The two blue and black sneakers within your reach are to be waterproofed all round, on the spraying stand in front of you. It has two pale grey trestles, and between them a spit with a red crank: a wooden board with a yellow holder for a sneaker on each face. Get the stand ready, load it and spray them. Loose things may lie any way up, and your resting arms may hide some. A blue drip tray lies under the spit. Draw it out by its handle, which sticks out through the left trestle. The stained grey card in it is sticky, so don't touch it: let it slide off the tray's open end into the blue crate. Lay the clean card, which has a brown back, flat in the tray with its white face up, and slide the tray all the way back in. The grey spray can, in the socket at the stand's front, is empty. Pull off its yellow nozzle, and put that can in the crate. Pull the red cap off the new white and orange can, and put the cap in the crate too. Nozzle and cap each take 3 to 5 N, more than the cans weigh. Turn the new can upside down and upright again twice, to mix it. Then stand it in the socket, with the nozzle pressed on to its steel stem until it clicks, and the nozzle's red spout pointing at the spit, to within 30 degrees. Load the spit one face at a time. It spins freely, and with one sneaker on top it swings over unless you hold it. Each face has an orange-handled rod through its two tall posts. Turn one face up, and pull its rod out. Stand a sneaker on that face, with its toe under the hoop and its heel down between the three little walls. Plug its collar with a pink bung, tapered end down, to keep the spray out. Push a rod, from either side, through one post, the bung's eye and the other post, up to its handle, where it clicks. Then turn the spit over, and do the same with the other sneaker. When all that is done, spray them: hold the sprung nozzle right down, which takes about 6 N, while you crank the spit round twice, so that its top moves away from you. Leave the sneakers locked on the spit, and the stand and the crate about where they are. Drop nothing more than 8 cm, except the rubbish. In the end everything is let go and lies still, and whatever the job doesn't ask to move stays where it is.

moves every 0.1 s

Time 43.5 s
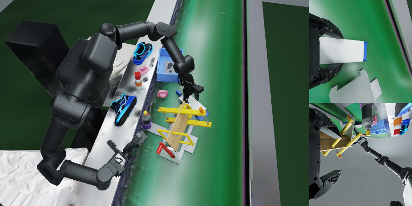C558 R482732357567476570490403477108e370721317 L565798430530588464424499435089e497683492

L501505497
L501505497
L500503498
L499502499
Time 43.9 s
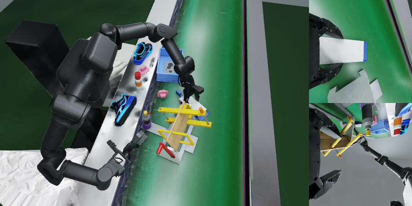C558 R482732357567476570490403477108e370721317 L565799430530588464424499435089e498684490

hold
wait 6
L505501494501500499490
L509502490
L507501491
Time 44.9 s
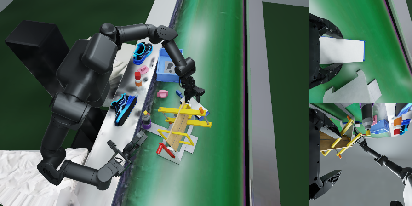C558 R482732357567476570490403477108e370721317 L567800427531588464423500436089e498685488

L505503496
L505504496
L504504495
L503503496
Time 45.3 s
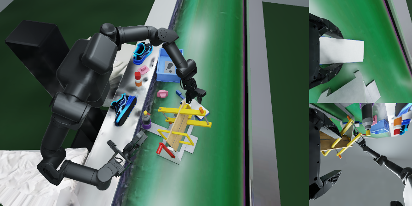C558 R482732357567476570490403477108e370721317 L569801425531588464423500436089e499687484

L502502498
L500503499
L500505500
L499506500
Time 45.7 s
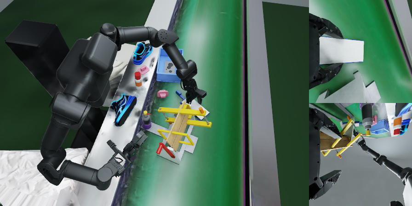C558 R482732357567476570490403477108e370721317 L570802424530588464424500436089e499688483

L500506500
L500504501
L499501501
L499500501
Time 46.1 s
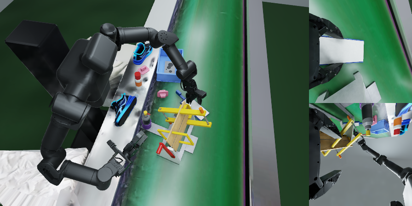C558 R482732357567476570490403477108e370721317 L570803424530588464424500436089e499689482

hold
hold
hold
hold
L500500501500501499515
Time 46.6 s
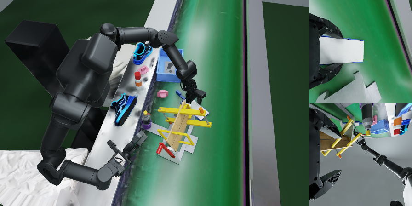C558 R482732357567476570490403477108e370721317 L569803424530588464423500436090e499689482

L500500501500501499515
L500500501500500500513
L500500500500500500506
hold
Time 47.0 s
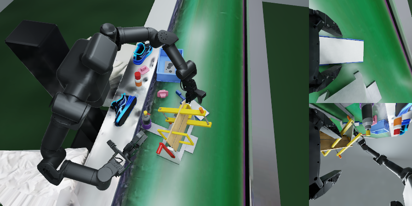C558 R482732357567476570490403477108e370721317 L570803424531588464423501436104e499688483

hold
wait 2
L495490506
L491479511
L486477519501499501460
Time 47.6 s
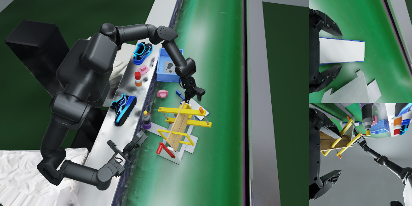C558 R482732357567476570490403477108e370721317 L567798428531588464423501436101e498685489

L481481522500500501460
L478485523500500501460
L477490526501500501466
L476493525501500501479
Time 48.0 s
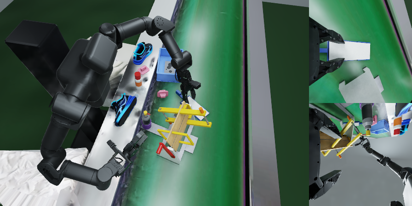C558 R482732357567476570490403477108e370721317 L559793437530589465423500436053e494679501

L475495529501500501488
L483497519
L483497518
L479495522
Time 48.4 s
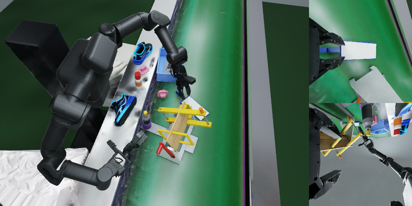C558 R482732357567476570490403477108e370721317 L551791446529589465423500436046e488676510

L475495530501499501500
L484497518
L485497516
L483496518
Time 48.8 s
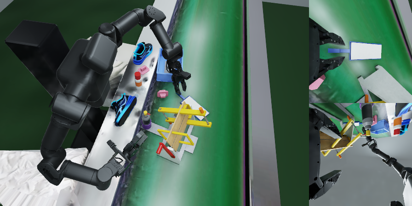C558 R482732357567476570490403477108e370721317 L544790455529589466423501436046e481674518

L482497520501500501500
L485497514
L489497511
L493499507
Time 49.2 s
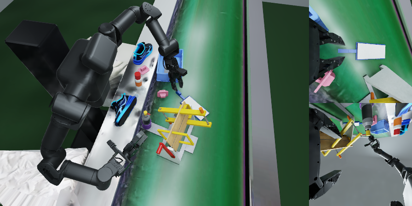C558 R482732357567476570490403477108e370721317 L539789461529590467423501436046e475673523

L494500505
L494499505
L493499507
L495499505
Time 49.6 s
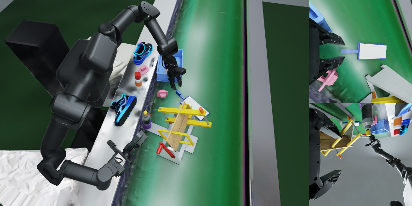C558 R482733357567476570490403477108e370721317 L537788463529590467423501436046e473672524

L495500504
L495500504
L495500505501500501500
L495499504
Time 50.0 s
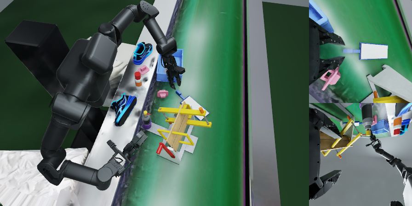C558 R482733357567476570490403477108e370721317 L536788465528590467423501436046e471672525

L497499502
L498500501
hold
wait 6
L504509497
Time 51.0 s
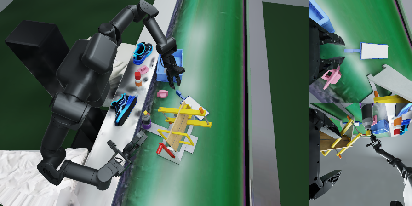C558 R482733357567476570490403477108e370721317 L535788465528590468423501436046e471672525

L507517494
L504514496
L502512497500499501500
L504513496
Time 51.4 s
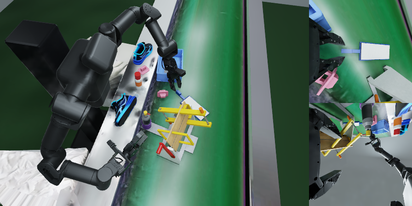C558 R482733357567476570490403477108e370721317 L537793463528590467424500435046e475674522

L504513495
L503511497
L502507498
L502506498
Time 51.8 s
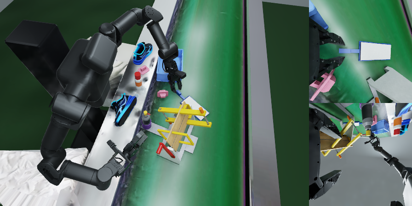C558 R482733357567476570490403477108e370721317 L538797462528590467424500435046e478676520

L502506498
L502506498
L502506498
L502506498
